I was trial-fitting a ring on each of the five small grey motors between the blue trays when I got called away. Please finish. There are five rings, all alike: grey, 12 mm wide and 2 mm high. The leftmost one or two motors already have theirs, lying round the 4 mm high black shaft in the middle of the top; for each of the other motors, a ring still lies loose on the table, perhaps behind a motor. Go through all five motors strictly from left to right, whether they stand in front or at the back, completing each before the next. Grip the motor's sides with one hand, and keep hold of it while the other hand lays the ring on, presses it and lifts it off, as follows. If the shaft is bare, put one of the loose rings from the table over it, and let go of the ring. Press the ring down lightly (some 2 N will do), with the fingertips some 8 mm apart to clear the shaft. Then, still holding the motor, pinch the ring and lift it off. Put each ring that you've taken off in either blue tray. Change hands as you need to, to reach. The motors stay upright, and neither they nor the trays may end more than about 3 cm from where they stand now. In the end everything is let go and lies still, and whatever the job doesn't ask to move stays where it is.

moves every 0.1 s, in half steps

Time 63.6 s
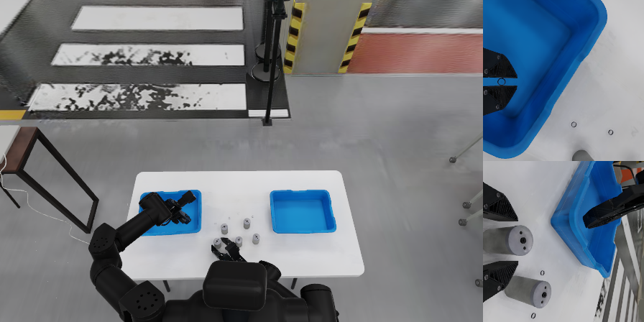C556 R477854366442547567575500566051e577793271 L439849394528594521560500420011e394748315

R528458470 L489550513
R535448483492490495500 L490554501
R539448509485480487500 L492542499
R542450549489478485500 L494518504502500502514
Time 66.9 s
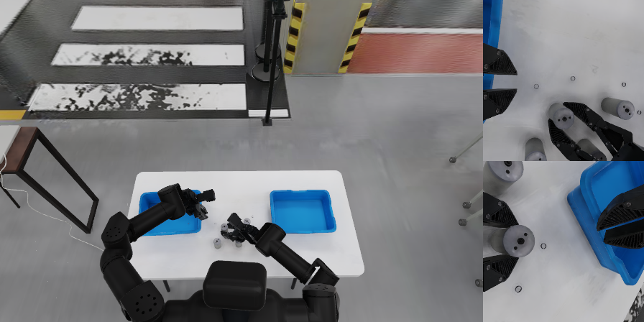C556 R485857384441571538554500584035e579785301 L463839394534594506515500401019e402746324

R498498500500500500494 L556536499500526500500
R498498500500500500494 L550538496498524500500
R498498500500500500504 L532540495498522502500
L518542499500518502500
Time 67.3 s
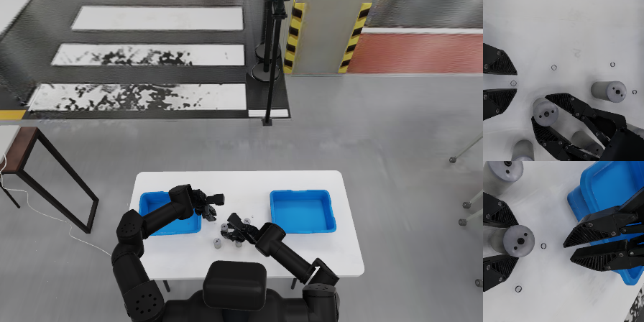C556 R485857384441571538554500584035e579785302 L473846394534594500498501400019e411749328

R498498500500500500490 L512540497500514500500
L508532495498512500500
R498498500500500502504 L504526498498510502500
L500524498500508502500
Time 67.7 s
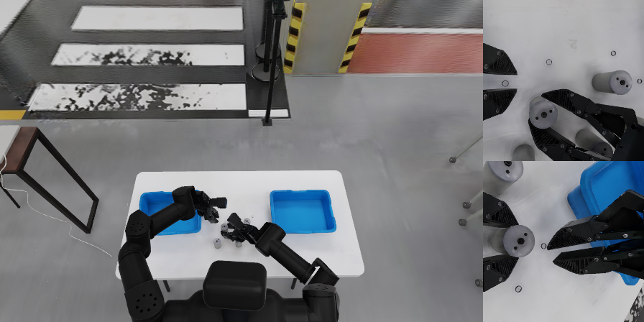C556 R485857384441571538554500584035e579785302 L475852394534594497490500401019e416752329

L498520498500506500500
L498518498500506500500
L500514498
L500514496
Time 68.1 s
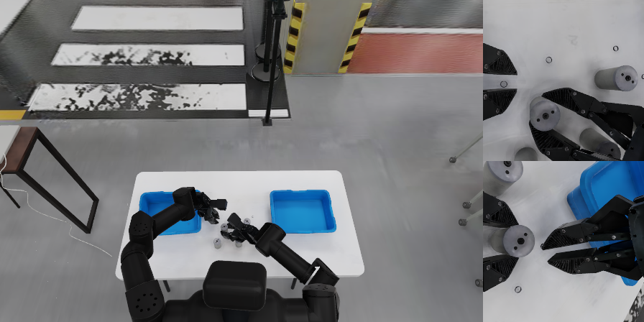C556 R484857384440571538554500584035e579785301 L475855394534594496487501401019e418753330

L498516496
L498514498
L498508498
hold
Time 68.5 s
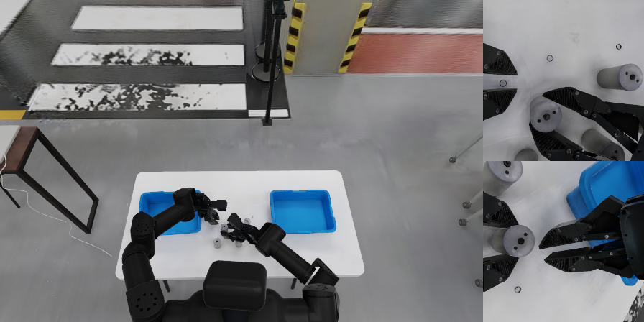C556 R484857384440571538554500584035e579785301 L475857394534594496487501401019e419754329

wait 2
L498510496500502500500
L498514496
L498514496
L500512498
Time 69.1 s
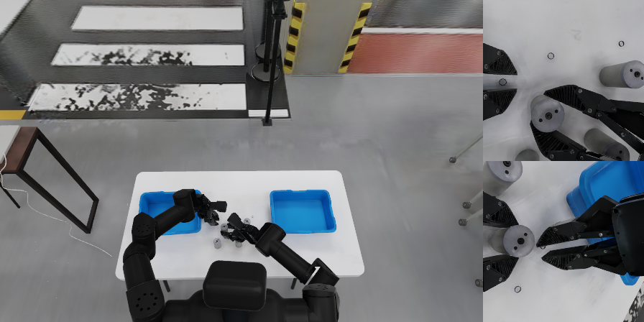C556 R484857384440571538554500584035e579785301 L475859393534594496486501401019e420755329

L500514498
L498512498
L498508498
L498508500
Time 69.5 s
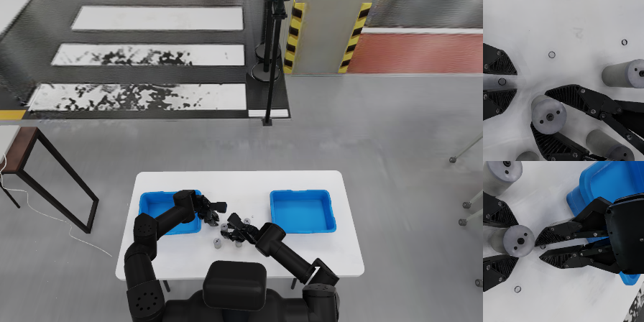C556 R484857384440571538554500584035e579785301 L475861393534594496486501401019e421756329

L500508500
L500506500
hold
hold
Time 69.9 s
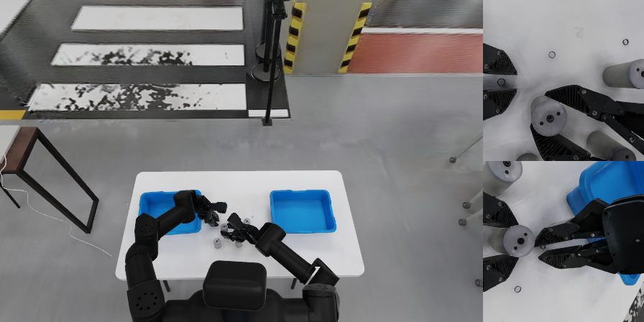C556 R484857384440571538554500584035e579785301 L475861393534594496486501401019e421756329

L500502498498500500488
L500502498498500500488
L500500498500500500491
hold
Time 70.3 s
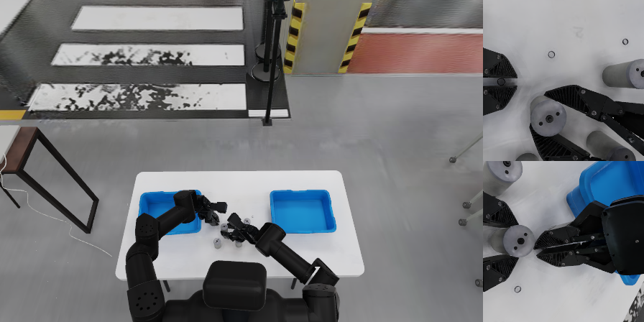C556 R484857384440571538554500584035e579785301 L475861393534594495486500401011e422756329

hold
hold
L498502500500500502505
hold
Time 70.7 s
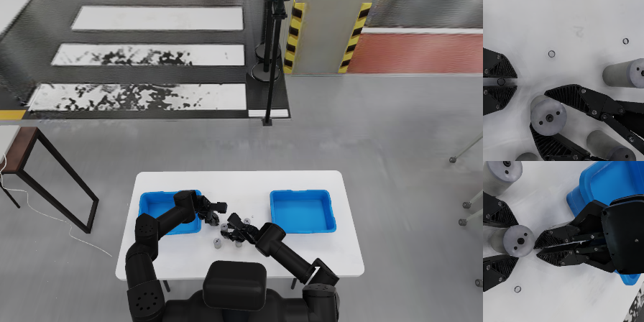C556 R484857384440571538554500584035e579785301 L475862393534594495486500401011e421756329

hold
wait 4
L498464500
L500430500
L525402490
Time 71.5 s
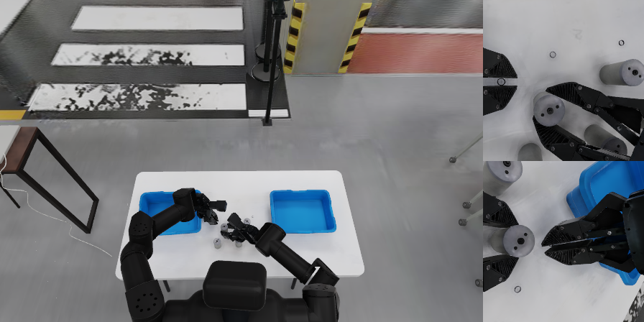C556 R484857384440571538554500584035e579785301 L474854392532595495487500401011e417752329

L550394472
L555422465
L544456474
L530478477
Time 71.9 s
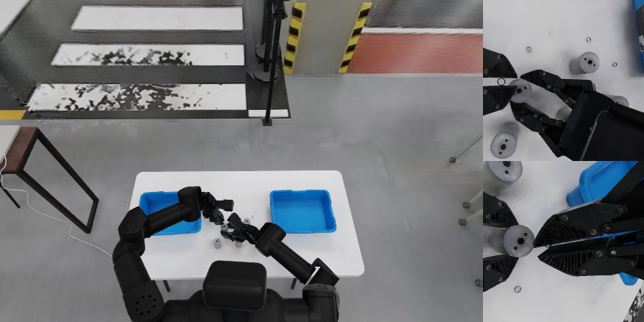C556 R484857384440571538554500584035e579785301 L483841386533594495486500401011e411747329

L525482484e498504496
L517484493e498506496
L513498491
L511504491
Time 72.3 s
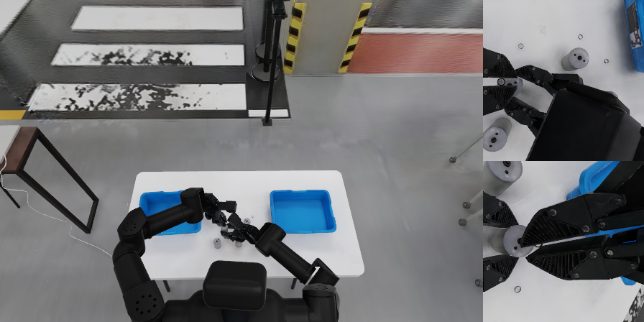C556 R484857384440571538554500584035e579785301 L486840384533594495486500401011e411747329

L513506491
L515504491
L510508495
L504512498
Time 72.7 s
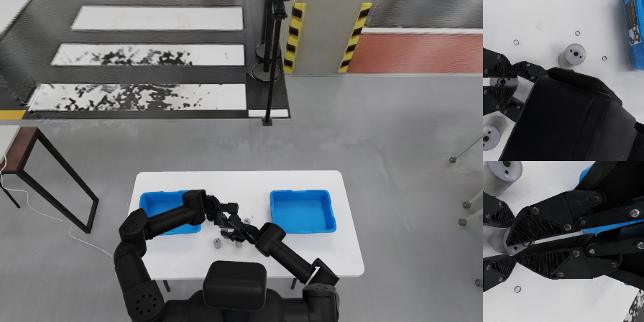C556 R484857384440571538554500584035e579785301 L488841383533594496486500401011e412748329

L502510500
L500506500
hold
hold
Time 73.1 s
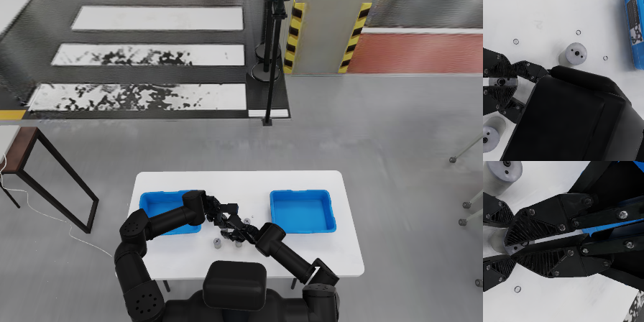C556 R484857384440571538554500584035e579785301 L487843383533594495486500401011e412749329

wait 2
L500504500
L498508498
L498510498
L498508500
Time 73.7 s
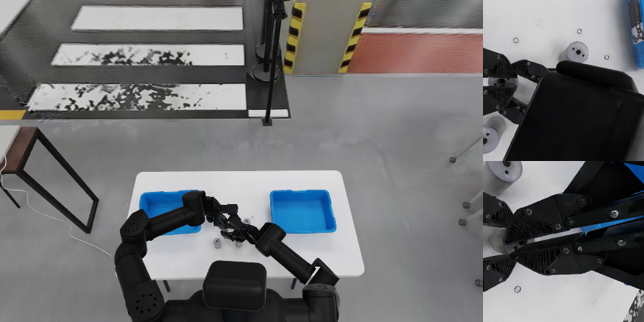C556 R484857384440571538554500584035e579785301 L487844382533594495486500401011e413750329

L500506500
L502504500
L502504500
L500504500
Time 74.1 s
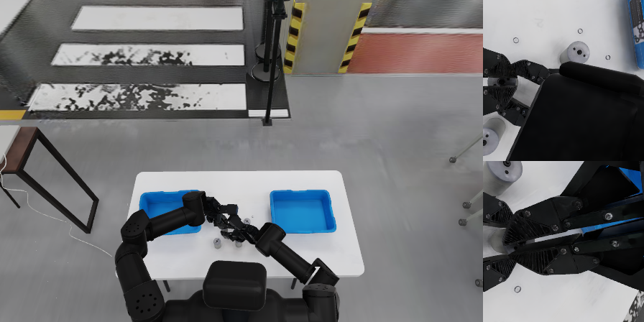C556 R484857384440571538554500584035e579785301 L487845383533594496486500401011e413750329

hold
hold
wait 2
L500500500498500498514
L500500500498500498509
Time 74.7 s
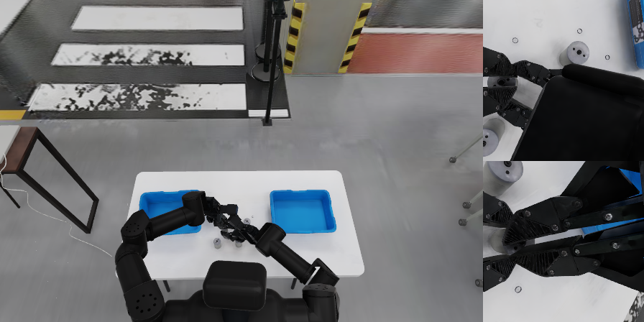C556 R484857384440571538554500584035e579785301 L487845383534594495485500401016e413750329

L498500498500500500506
hold
hold
hold
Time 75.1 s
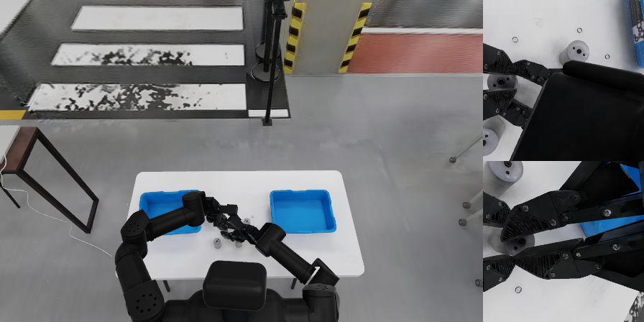C556 R484857384440571538554500584035e579785301 L487845382534594495485500401019e413750329

L500496500
L500492500
L500490502
L500486502
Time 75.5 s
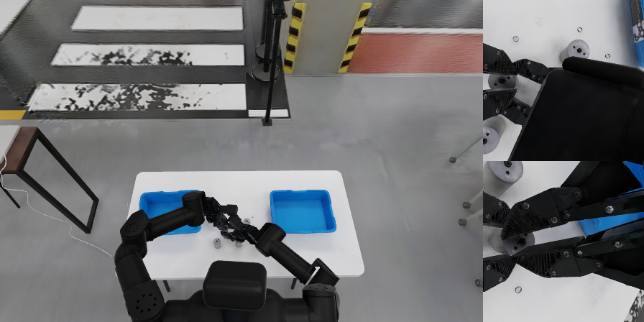C556 R484857384440571538554500584035e579785301 L487844382534594495485500401019e412750328

L500488502
L502490504
L502492504500500500490
L502494504500500500490
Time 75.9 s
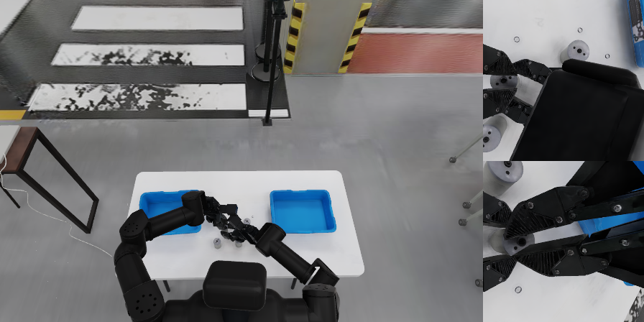C556 R484857384440571538554500584035e579785301 L487844382533594495485500401015e412750329

L502498502500500498492
L502502502
L502504502
L500504502
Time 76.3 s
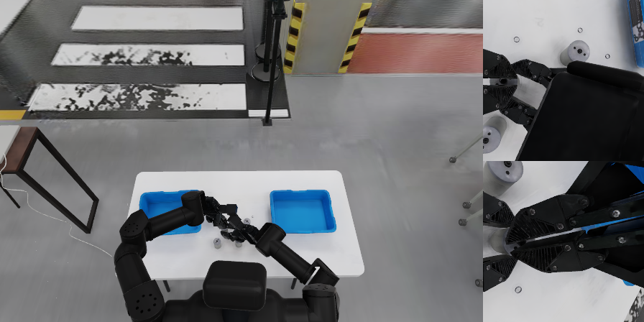C556 R484857384440571538554500584035e579785301 L487844382534594495485500401010e412750328

L502502502
L502502502
hold
L502502502
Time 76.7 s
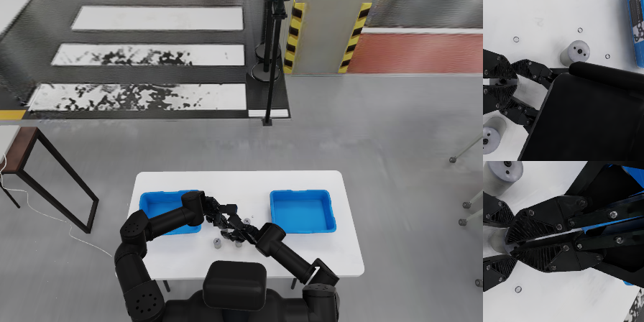C556 R484857384440571538554500584035e579785301 L487845382534594495485500401009e412750328

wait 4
L502498500
L502494500
L502494500500500500510
L502494502500500500510
L502498502500500500508
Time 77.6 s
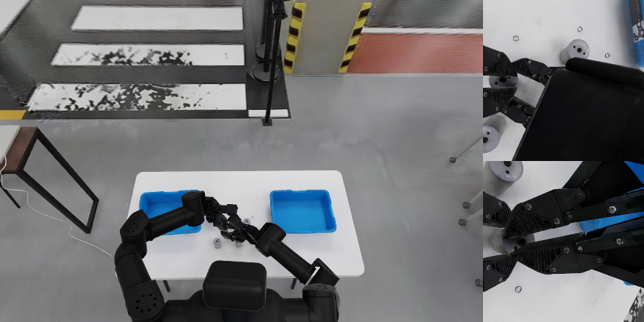C556 R484857384440571538554500584035e579785301 L487844382534594494485500401016e412750328

L502500504
L502502504
L500504502
hold
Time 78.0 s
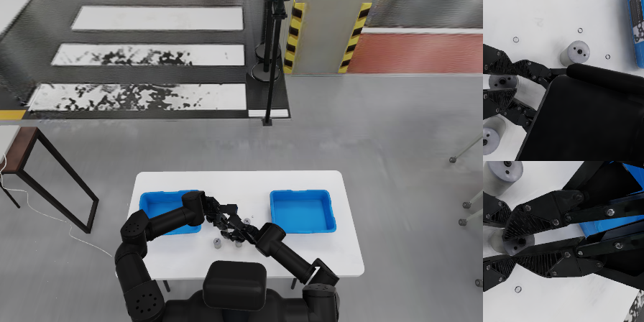C556 R484857384440571538554500584035e579785301 L487845382534594495485500401018e413750329

hold
hold
hold
L502500502500500500489
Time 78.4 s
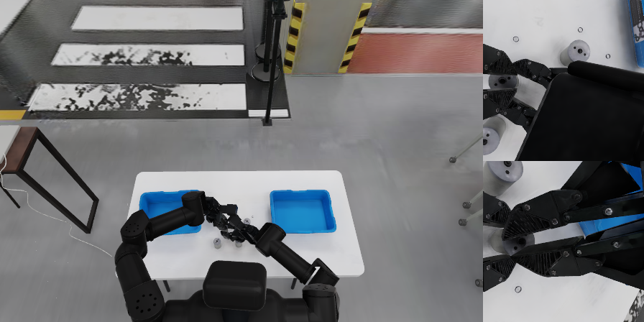C556 R484857384440571538554500584035e579785301 L487845382534594495485500401017e413750329

L502500502500500500489
L500500500500500500492
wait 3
L500500498500500500504
hold
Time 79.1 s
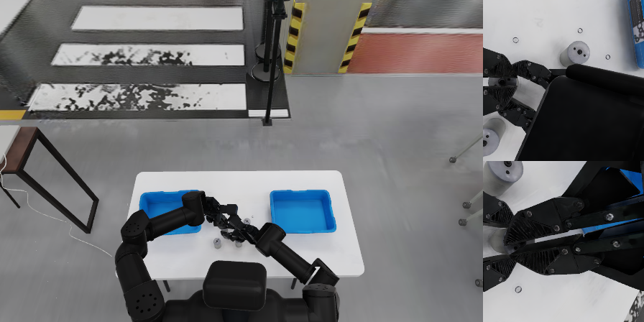C556 R484857384440571538554500584035e579785301 L487845383534594495485500401011e413750329

hold
hold
L488474501
L476448504
R502504502 L455452514
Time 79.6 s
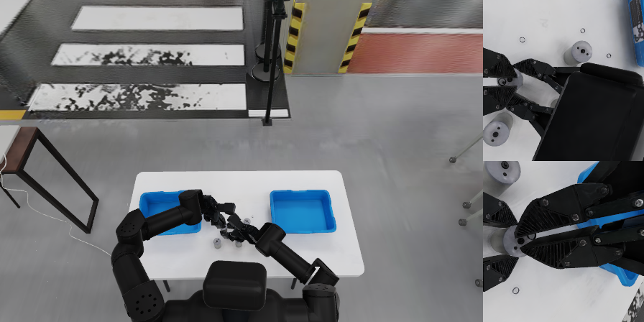C556 R484856384440570538554500584035e579786301 L483840382534594494485499401011e409748328

R504504500 L441470519
L429484516
L427492518
L427498520
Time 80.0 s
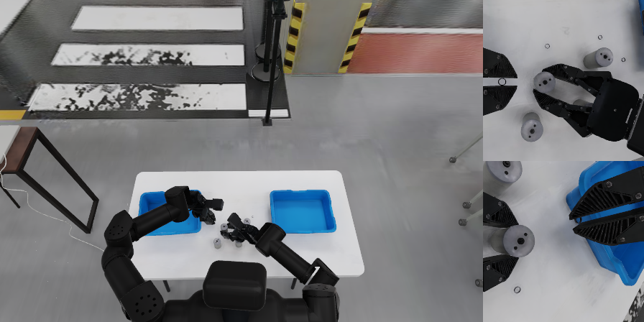C556 R484857384440570538554500584035e579785301 L470837385534594495485500401011e402745324

L425502518
R500502500500500498518 L425506518e478506480
R500502500500500500518 L425510518e482510479
R500500500500500500514 L429514514
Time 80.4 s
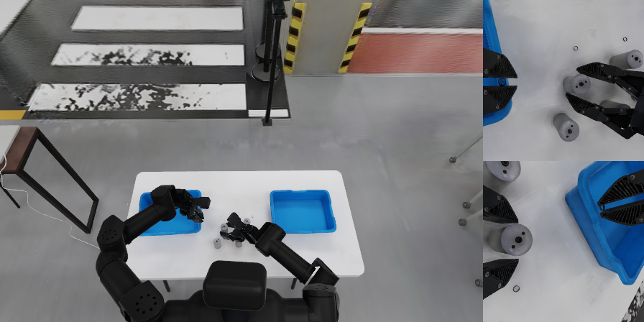C556 R484856384440570538554500584048e579785302 L455839388534594495484500401011e398745321

R502502498500500500505 L429516516
R502504496 L429520518
R502506496 L429524516
R513490489500504500500 L433534514
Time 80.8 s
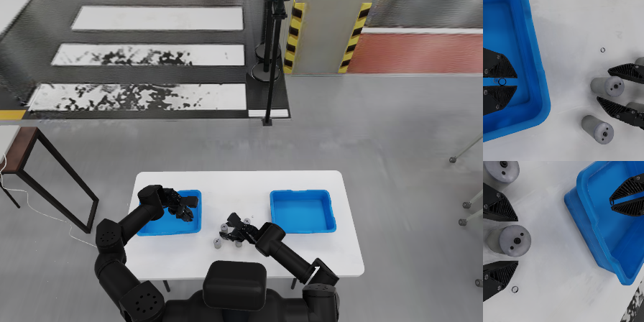C556 R484855384440570539554500584050e579786301 L442843391534594495485500401011e397747320

R524472480500508502500 L441544513
R526468476500508504500 L451544510
R531468467505516508500 L468544505
R538466455507524509500 L484546503
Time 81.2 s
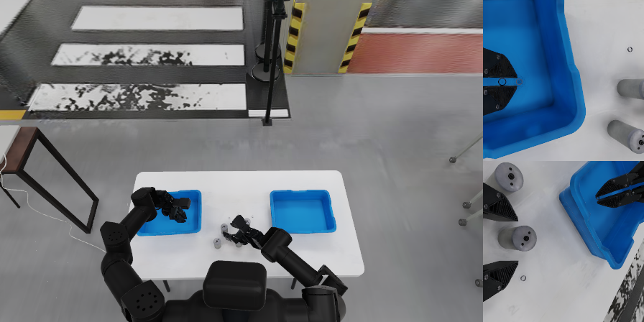C556 R490848380442566548563499578050e586787292 L434852393534594495485500401011e402751321

R530478453503518508500 L496538500
R530476453505518510500 L494530500
R538472453509524509500 L496524500
R532486449505520508500 L498518500
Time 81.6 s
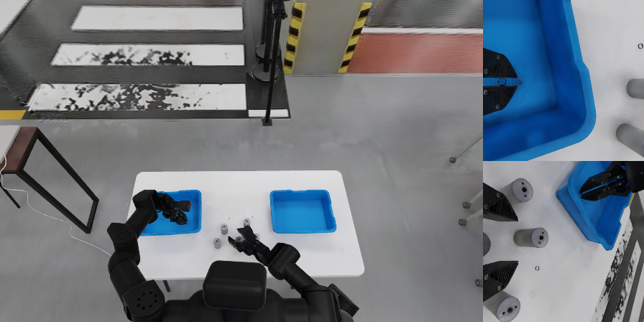C556 R497842372446560560574499567050e592787276 L433858393534594495485500401011e406754323

R530486449505520508500 L498510500500500500514
R540486449509524507500 L498502502500500500509
R534494447507520507500 L500500502500500500506
R528508453504516506500
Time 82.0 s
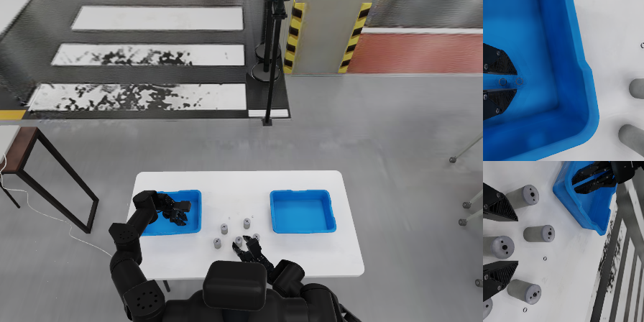C556 R504838363453552571583500555050e596786261 L433859393534594495485500401019e408755323

R525512464504514504500
R521518466502512502500
R518516474502508502500
R510520481500506502500
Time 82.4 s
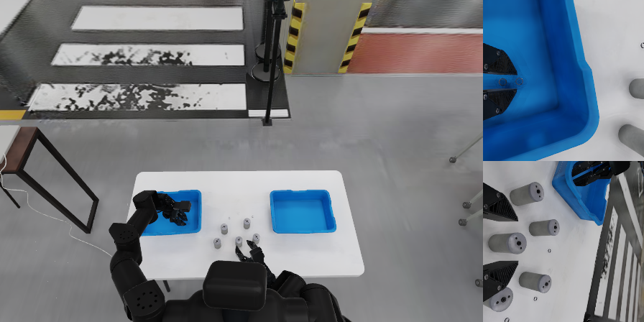C556 R508839359458549576587500548050e596784254 L433859393534594495485500401019e408755323

R507524485500506500500
R503524488500506500500
R503522488500504500500
R501522490500504502500
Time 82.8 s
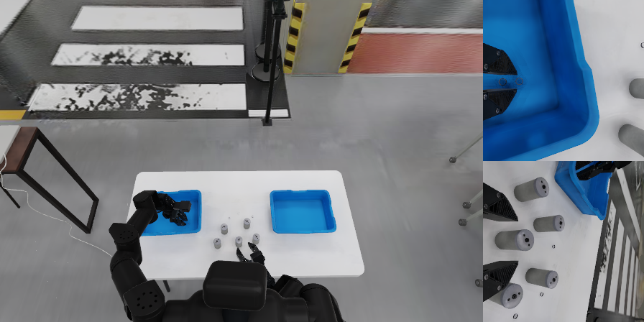C556 R509842358461547579589500545050e595784251 L433859393534594495485500401019e408755323

R499522492500506502500
R499520490
R499512492
R500508494
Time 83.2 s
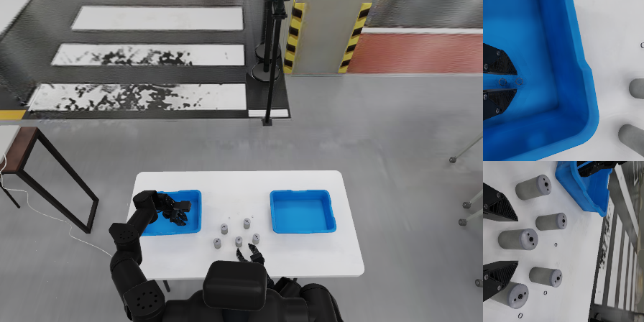C556 R509844357462547580590500543050e593785250 L433859393534594495485500401019e408755323

R498506494
R498506494
R498506494
R498506494
R498506494
R500504496
R500504498
hold
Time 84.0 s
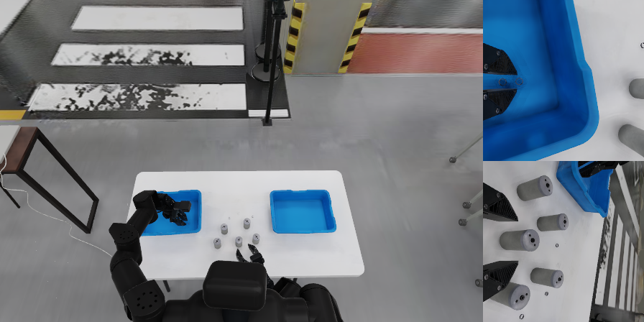C556 R509845357462547580590500543050e593785251 L433859393534594495485500401019e407755323

hold
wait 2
R489514517 L502470500500496500500
R481530536 L504440500500490500500
R483524536 L506442503502494498500
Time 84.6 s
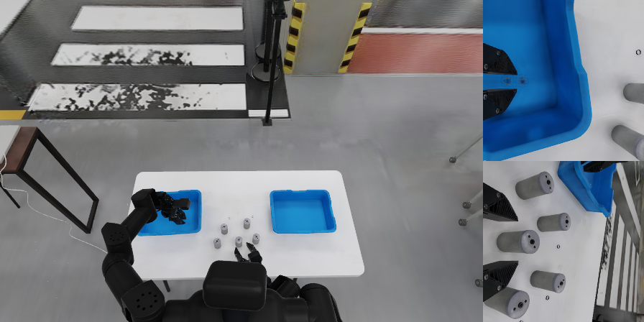C556 R506849361462547580590500543050e590787253 L433852393534594496490500401019e401751320

R488518527 L533452505502490498500
R488518525 L549454506500480500500
R488520527 L559442509502478498500
R494512519 L541460507502486498500
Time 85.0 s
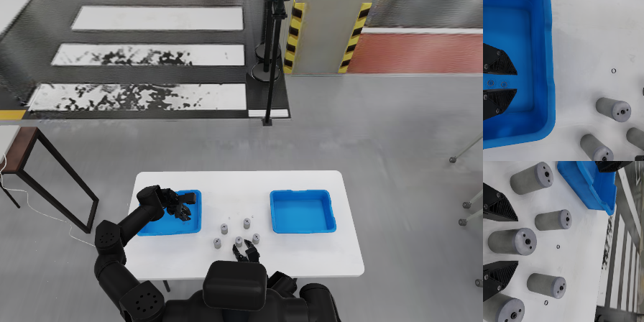C556 R504852365462547580590500543050e586790257 L441843394534594501503500400019e397747319

R495508514 L545476506500486500500
R493506513 L559482509500480500500
R493508515 L579476511502480498500
R495504510 L551484506500486500500
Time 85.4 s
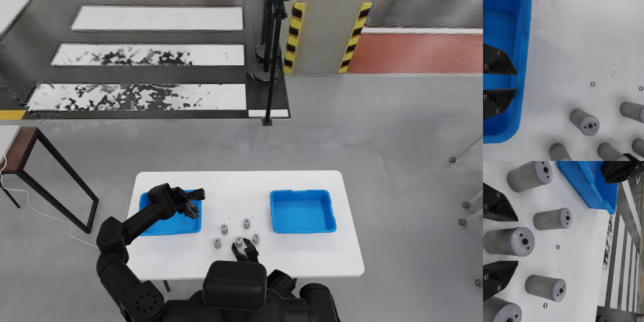C556 R503854368462547580590500543050e584791259 L452840396534594505516500401019e399747321

R499502506502500500477 L551490506500486500500e521518508
R498498502502498500477 L561496511500480500500e531526511
R500500500500498500482 L583498507500478498500
R500498502500500500493 L554498503500486498500
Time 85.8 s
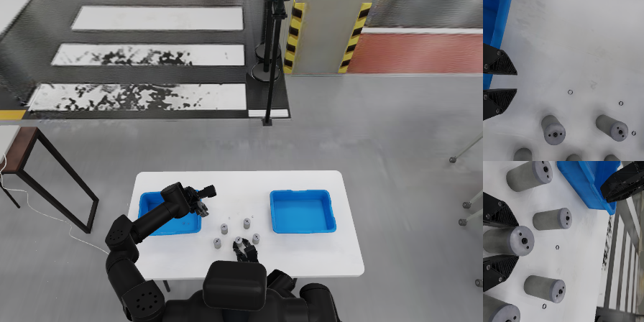C556 R503854368462547580590500543035e583791259 L464838398532594510529500404019e406751324

R500498502500500500494 L550504504500486498500
R500498500500500500494 L557512507500478500500
R500498500500500500504 L579514503500478498500
R500498502500500500490 L548510504500484500500
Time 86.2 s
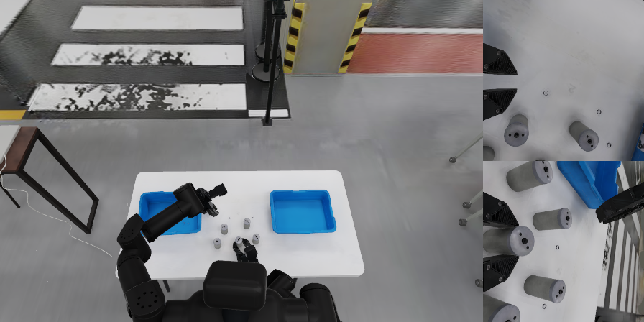C556 R503854368462547580590500543035e583791259 L476840400531594515542501409019e415755327

R500498502500500500504 L545518504498484500500
L551528508498478500500
L566534502498478498500
R500498502500500500490 L542524500498484498500
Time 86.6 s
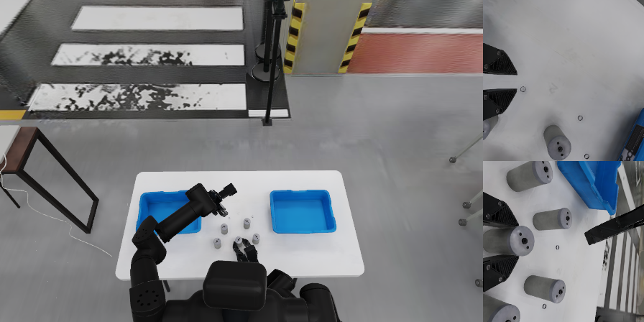C556 R503854368462547580590500543035e583791259 L487845401529594519554500416019e426761328

L528528500498486500500
R500498500500500500504 L520534504500484500500
L526536496498488500500
L516528497498490500500
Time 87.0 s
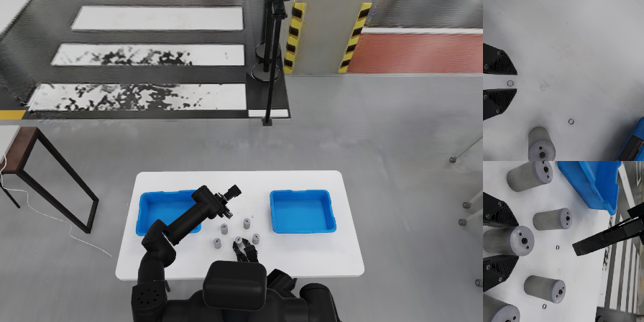C556 R503854368462547579590500543035e583791259 L492850402527594521562500421019e433764327

L510522499500492500500
L502522500500492500500
L502520498498494500500
L502516500498494500500
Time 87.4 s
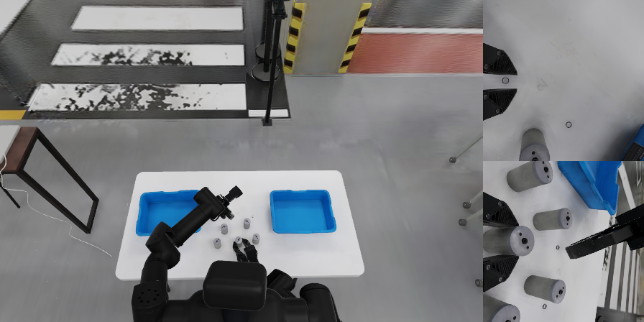C556 R503854368462547579590500543035e583791259 L493854402526594522565500424019e437766326

L500512500
L500512498
L500514498
L498514498
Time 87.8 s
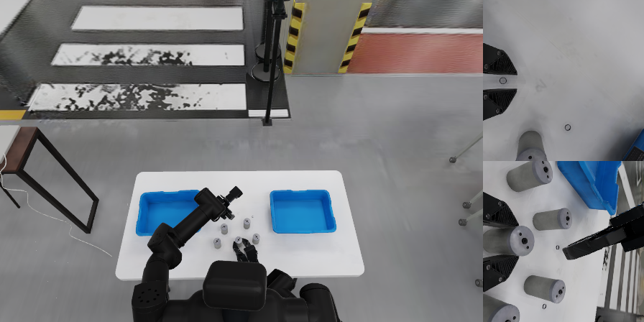C556 R503854368462547579590500543035e583791259 L493856403526594523566500425019e438767326

L498510498
L500506496e494494504
L500502498e492494505
L492500503
